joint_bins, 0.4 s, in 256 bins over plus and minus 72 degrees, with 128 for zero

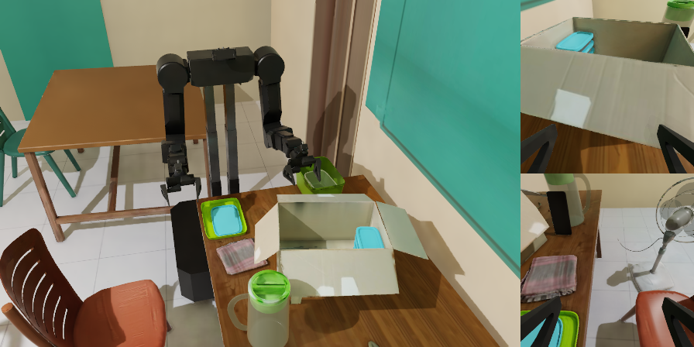R joints 2 4 -2 -112 -5 0 43, 440 -230 173, 92 -1 -39, -2 -100 -1, 99. L joints -2 -5 2 113 6 1 -42, 443 240 185, 93 2 -36, 2 -100 0, 99. Camera 1658 -246 1105, -80 20 -57, 24 97 0

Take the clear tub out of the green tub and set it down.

128 128 128 128 128 128 127 253 122 124 135 138 141 128 110 109
